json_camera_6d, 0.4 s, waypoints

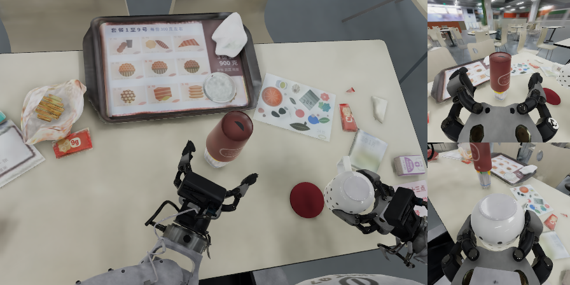R 285 104 772, -80 -50 33, 59 -76 27, 99. L 17 26 663, 41 -87 28, 90 44 3, 120. Camera 838, 18 -29 -94
{"right": {"position": [0.285, 0.104, 0.772], "rotation": [-0.118, -0.415, -0.902, 0.587, -0.762, 0.274], "gripper": 0.099}, "left": {"position": [0.017, 0.026, 0.663], "rotation": [0.146, -0.243, -0.959, 0.900, 0.435, 0.026], "gripper": 0.120}}

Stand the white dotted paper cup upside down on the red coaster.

{"right": {"position": [0.242, 0.114, 0.802], "rotation": [0.019, -0.371, -0.928, 0.556, -0.768, 0.318], "gripper": 0.058}, "left": {"position": [0.017, 0.026, 0.663], "rotation": [0.145, -0.243, -0.959, 0.900, 0.435, 0.026], "gripper": 0.120}}
